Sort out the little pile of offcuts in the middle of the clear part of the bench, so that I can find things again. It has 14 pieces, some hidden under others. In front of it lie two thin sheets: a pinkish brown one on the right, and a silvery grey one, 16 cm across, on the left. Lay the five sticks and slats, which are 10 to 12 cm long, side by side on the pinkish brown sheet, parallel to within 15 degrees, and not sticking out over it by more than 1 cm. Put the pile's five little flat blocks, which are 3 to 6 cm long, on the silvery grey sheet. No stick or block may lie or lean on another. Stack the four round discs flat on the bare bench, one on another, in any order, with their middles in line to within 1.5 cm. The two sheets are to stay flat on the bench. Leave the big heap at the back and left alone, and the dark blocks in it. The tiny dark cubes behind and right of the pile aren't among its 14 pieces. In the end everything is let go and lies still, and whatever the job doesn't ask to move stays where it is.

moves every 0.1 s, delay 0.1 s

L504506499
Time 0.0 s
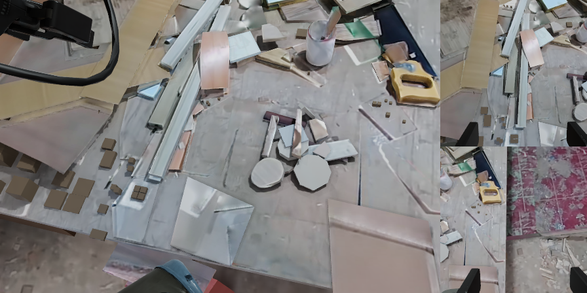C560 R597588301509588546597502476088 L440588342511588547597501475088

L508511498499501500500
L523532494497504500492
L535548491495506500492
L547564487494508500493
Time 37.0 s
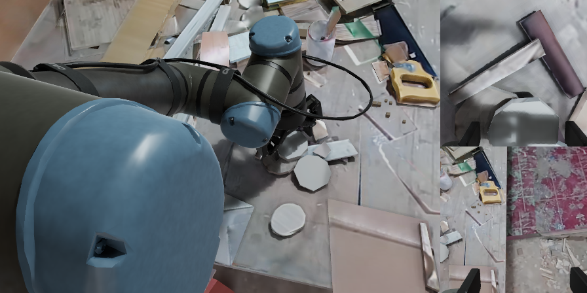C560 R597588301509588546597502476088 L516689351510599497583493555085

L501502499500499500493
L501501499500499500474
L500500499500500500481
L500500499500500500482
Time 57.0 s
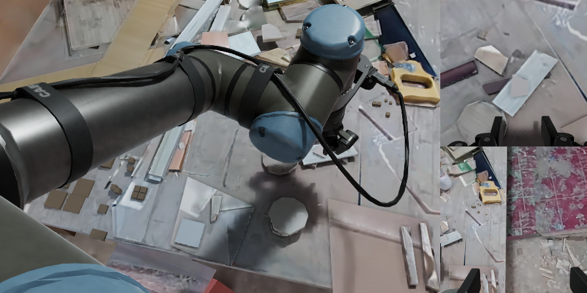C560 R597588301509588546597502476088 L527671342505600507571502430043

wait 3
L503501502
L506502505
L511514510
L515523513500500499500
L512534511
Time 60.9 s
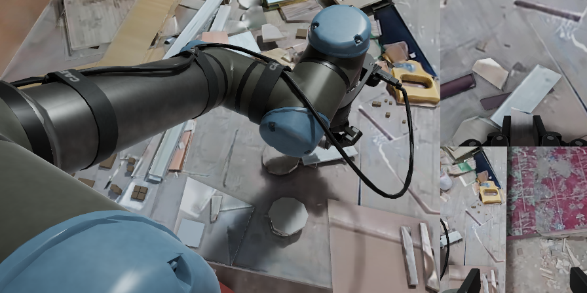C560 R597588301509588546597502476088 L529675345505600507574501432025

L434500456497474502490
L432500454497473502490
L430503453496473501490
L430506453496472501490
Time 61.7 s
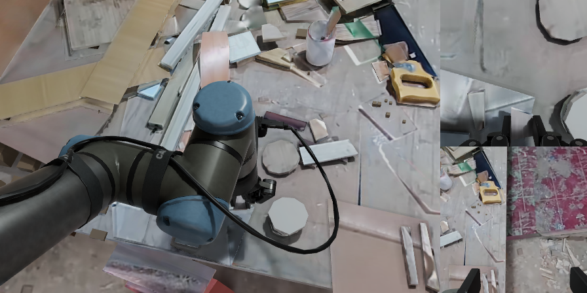C560 R597588301509588546597502476088 L486682316500600500599500485025

L499526499
L499520499
L499512499
L499508499
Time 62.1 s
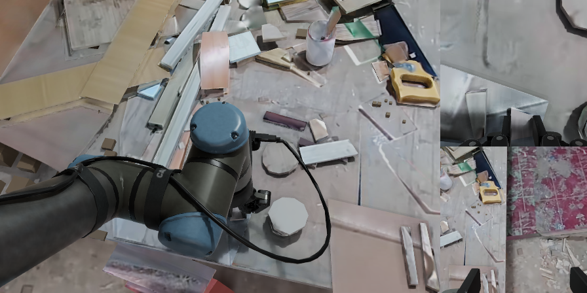C560 R597588301509588546597502476088 L486689316500600500599500486025

L500504499500500500514
L500502500500500500507
L500501499500500500507
hold
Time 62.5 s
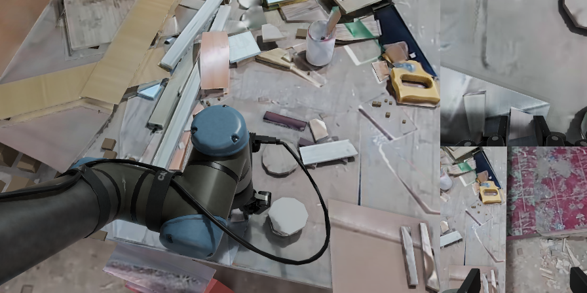C560 R597588301509588546597502476088 L486691316500600500599500486032

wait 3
L500496500
L500491500
L503474502500503500500
L505459505500505500500
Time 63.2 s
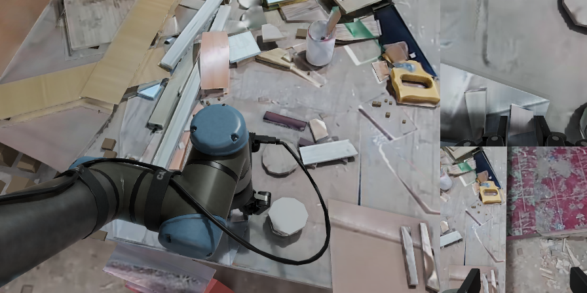C560 R597588301509588546597502476088 L486689316500600500599500486032

L524454518501521501514
L541459529502535501514
L561477540503551502522
L566489544503556502510
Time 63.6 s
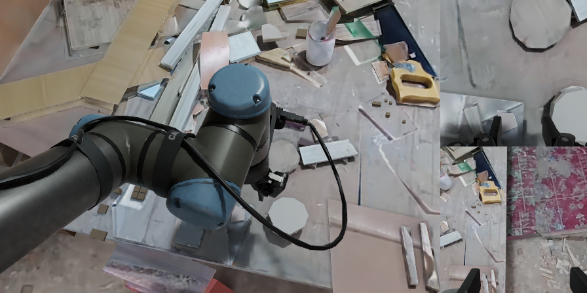C560 R597588301509588546597502476088 L498673324499600502587502451046

L570499546503559502509
L570499547503559501500
L560500540503550500500
L550501534503542500500
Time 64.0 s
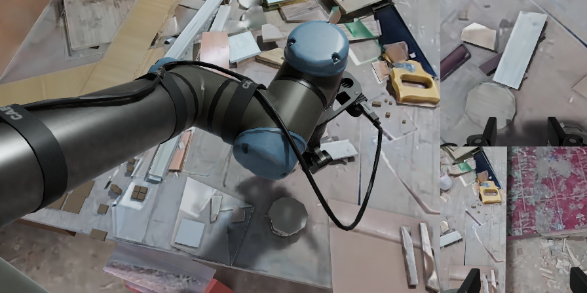C560 R597588301509588546597502476088 L520672339500600506541506409055

L528500519501523500500
L514500509500512500500
L502500500
hold
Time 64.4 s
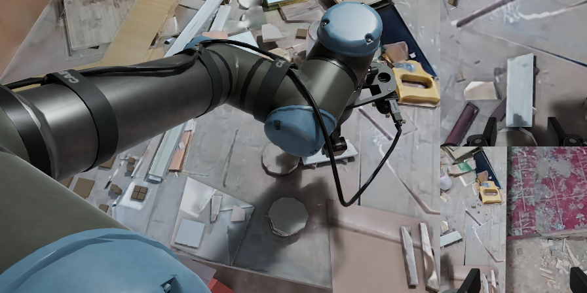C560 R597588301509588546597502476088 L530672346502600507514507401055

hold
hold
L503502501
L506504501
L512515503501500500500
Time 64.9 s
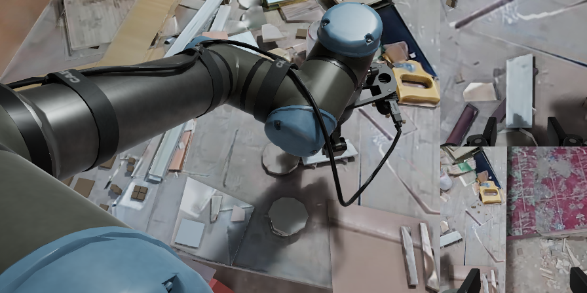C560 R597588301509588546597502476088 L530673346502600507513507401055

L515525504
L512535505
L506536504
L501530503
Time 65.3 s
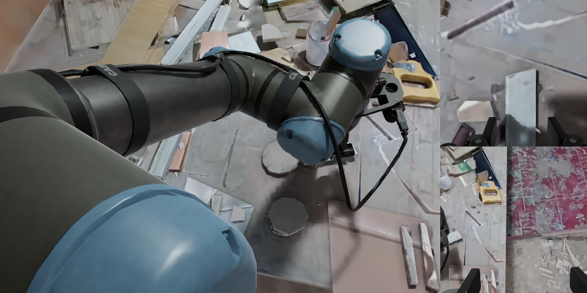C560 R597588301509588546597502476088 L535682347502600508512508401055

L500523501
L500513501
L500508500
L499503500500500499493
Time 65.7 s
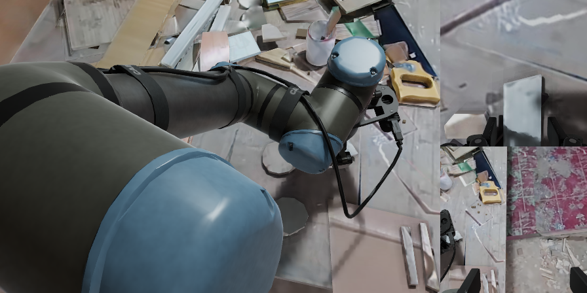C560 R597588301509588546597502476088 L535690348502600508512508401055

L499501500500500499493
L499500500500500499474
L500499501500500500481
L500498501500500500482
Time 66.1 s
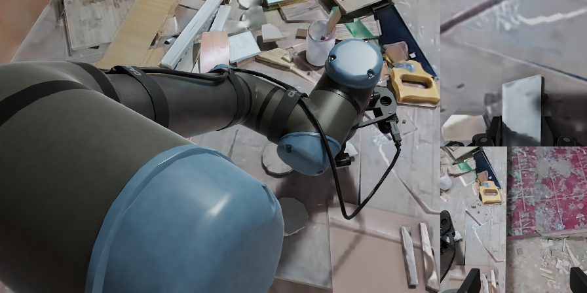C560 R597588301509588546597502476088 L535690347503600508512507401043

L500498501500500500491
L499490500501500500491
L500482500501500500491
L500472500
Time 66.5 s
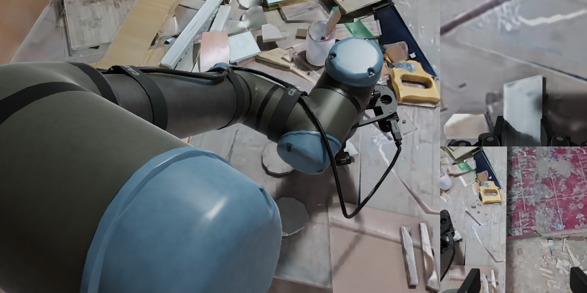C560 R597588301509588546597502476088 L535688348503600508512508401038

L501468500
L500473500
L500483500
L500494499
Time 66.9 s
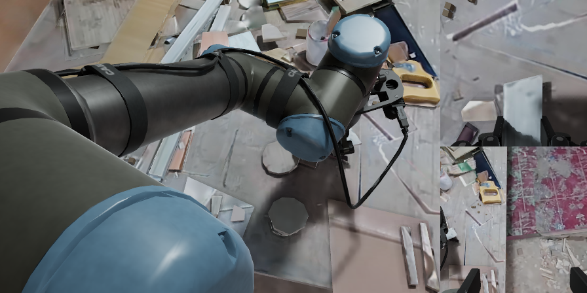C560 R597588301509588546597502476088 L535678348503600509512508401038

L501497500
hold
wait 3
L502500493499495500490
L504500486499490500490
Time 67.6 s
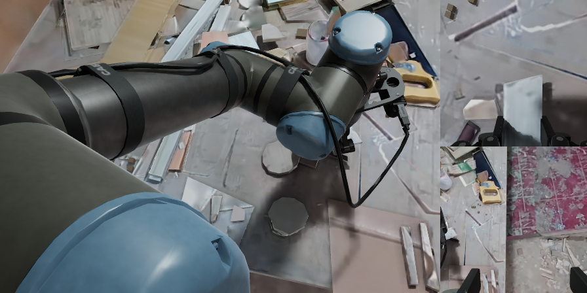C560 R597588301509588546597502476088 L535678347503600508513508401038

L512500462498471500490
L518500442497457501490
L524500424496444500490
L524500421497443500490
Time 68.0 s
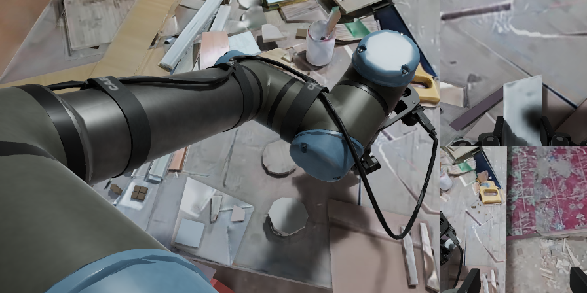C560 R597588301509588546597502476088 L541677330499600505556505417038

L525503419497441498490
L525504419497441498490
L521513433497451497490
L517520447498461498490
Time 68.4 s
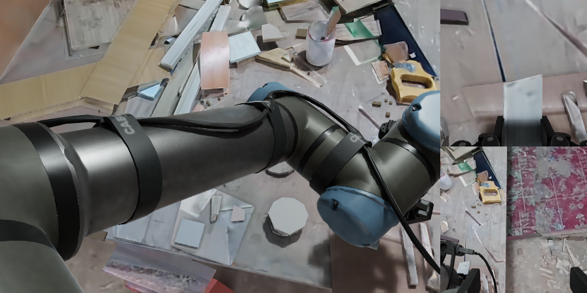C560 R597588301509588546597502476088 L548678305499600501594502467038

L509528473499480499490
L504530487499491500490
L500526498
L499520499
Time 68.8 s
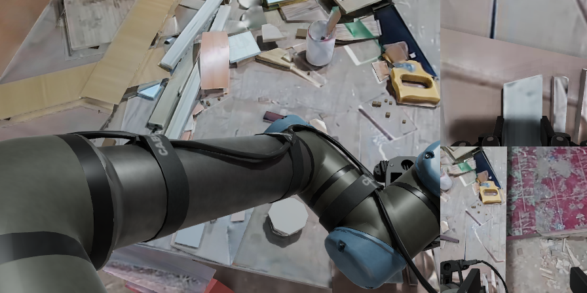C560 R597588301509588546597502476088 L552687295500600500600500492038

L499512499
L499508499
L499504499500500500514
L499502500500499500507
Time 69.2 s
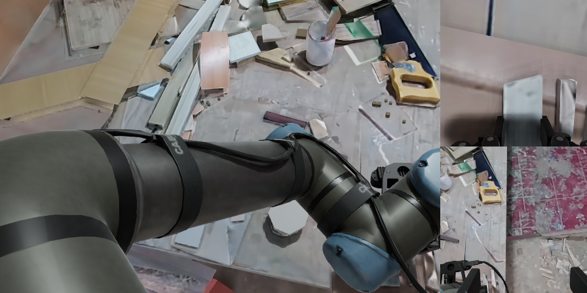C560 R597588301509588546597502476088 L552691294500600500600500492038

L500501500500499500507
L500501500
hold
hold
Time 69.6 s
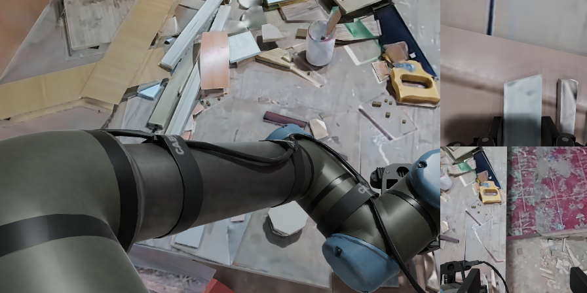C560 R597588301509588546597502476088 L552692294500600500600500493045

hold
L500496500
L500491500
L499475503500502500500
L498461506500503500500
L490458528500513500514
L483465547500521500514
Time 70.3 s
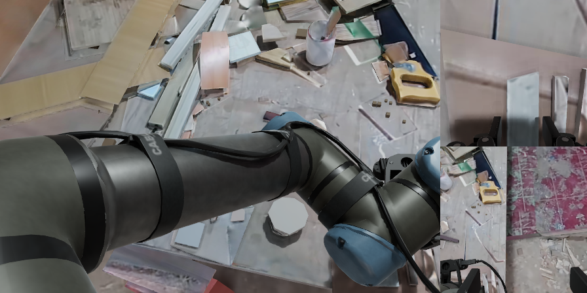C560 R597588301509588546597502476088 L551681297500600499599500488046

L475481569500530500525
L472491575500532499513
L470499580500534500511
L470500580500535500500
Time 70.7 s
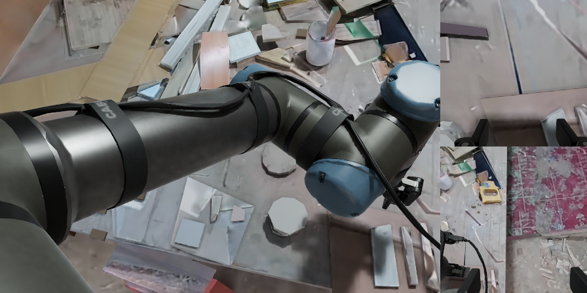C560 R597588301509588546597502476088 L543676319500600499590500456071

L470499580500535500500
L469500579500535500500
L473500571500531500500
L476500563500528500500
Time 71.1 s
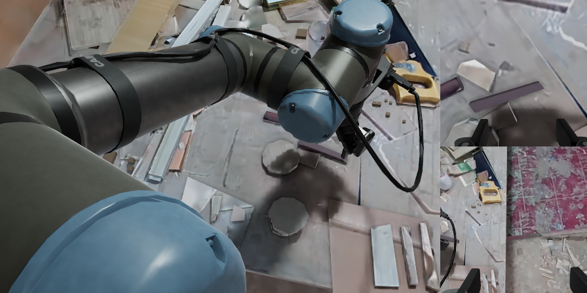C560 R597588301509588546597502476088 L532676347500600500563500423071

L485500539500518500500
L492500521500510500500
L498500504
L499499503
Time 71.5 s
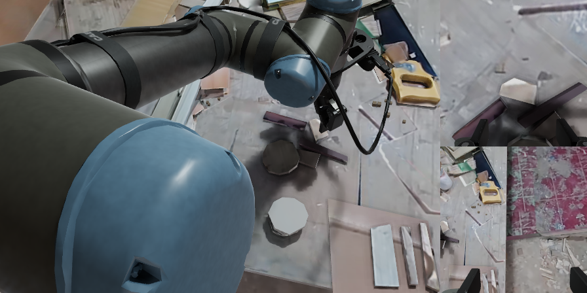C560 R597588301509588546597502476088 L527676361500600500546500411071

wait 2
L502502501
L505503503
L510515505
L514525507
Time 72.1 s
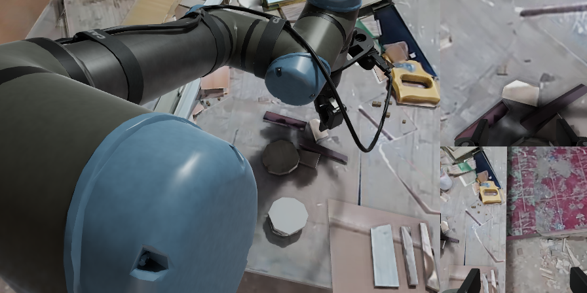C560 R597588301509588546597502476088 L528677362500600500545500411071

L510535504
L506536502
L501531499
L501524499
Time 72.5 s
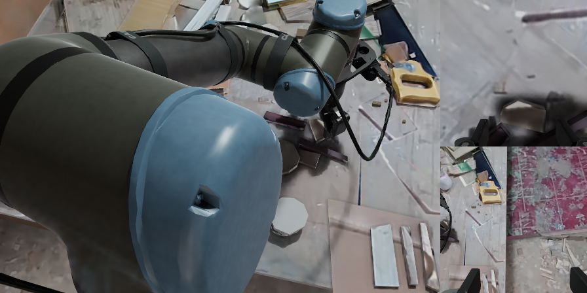C560 R597588301509588546597502476088 L531688363500600500545500411071

L501513499
L501508499
L501503499500499500493
L500502499500499500493
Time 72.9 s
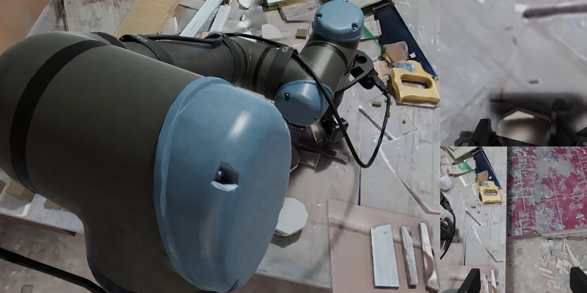C560 R597588301509588546597502476088 L531693363500600500545500411070

L500501499500499500474
L500501499500500500481
L501500500500500500482
L501499500500500500491
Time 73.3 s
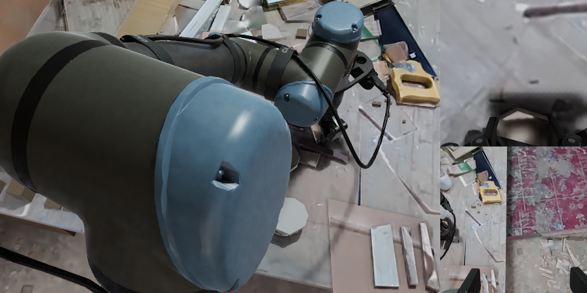C560 R597588301509588546597502476088 L531693363500600500546500411053

L501491500500500500491
L500482499500500500491
L501471500
L501466500
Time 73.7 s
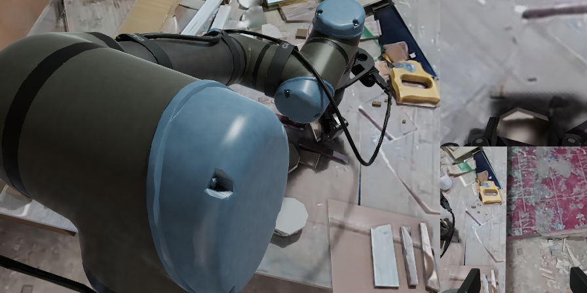C560 R597588301509588546597502476088 L531690363500600499546500411053

L501472501
L501481501
L501492501
L501495501
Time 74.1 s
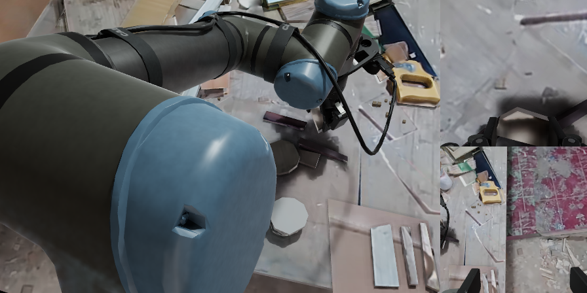C560 R597588301509588546597502476088 L531682363500600499546500411053

L500498500
L500498500
hold
hold
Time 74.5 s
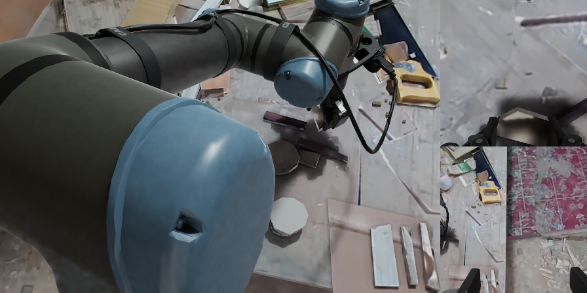C560 R597588301509588546597502476088 L531681363500600500546500411053

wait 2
L496500495500501500490
L491500489500502500490
L474500470500507500490
L460500455500510500490
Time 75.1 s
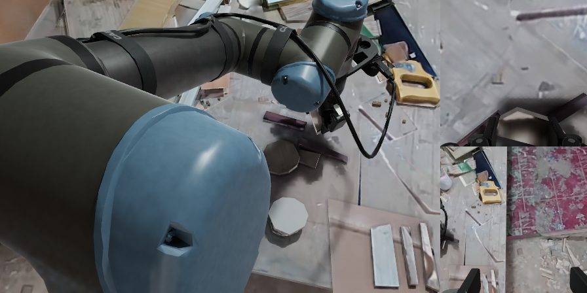C560 R597588301509588546597502476088 L529681360500600500544500410053

L448500441500513500490
L446499440500513500490
L444500438500514500490
L444499438500514500490
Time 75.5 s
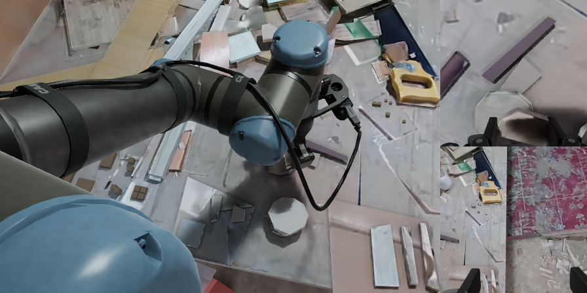C560 R597588301509588546597502476088 L511681340500600500530500405053

L444500438500514500490
L444499438500514500490
L446501439500514500490
L448501441500514500490
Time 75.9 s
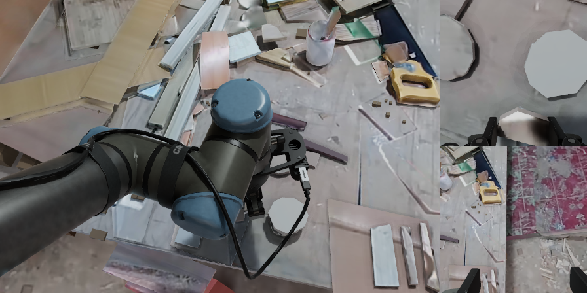C560 R597588301509588546597502476088 L489681314500600500512500401053

L463507458500510500490
L476513473500506500490
L491521490
L495523496
